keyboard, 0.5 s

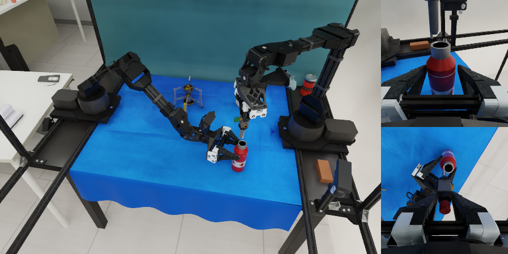R 171 533 592, 1 100 2, 19 2 -98, 24. L 171 697 585, 89 -1 -46, -46 1 -89, 55. Camera 792, -1 70 71, 100 1 0

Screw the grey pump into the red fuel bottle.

R> k1 q1 l1 x24 L> d1 r1
